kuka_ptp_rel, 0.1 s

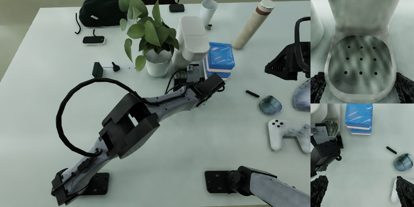R joints -14 77 99 -84 -8 -12, 276 -322 300, 47 3 -88, 1 -100 -3, 93. L joints -56 149 118 -25 -46 -44, 432 -147 18, 82 7 -57, 6 -100 -5, 92. Camera 84 0 550, 39 0 -92, -2 -100 -1

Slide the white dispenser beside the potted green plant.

R: GRIP(93.5)
L: PTP_REL {A1 0.00, A2 0.23, A3 0.38, A4 -0.23, A5 -0.18, A6 -0.08}
L: GRIP(51.9)
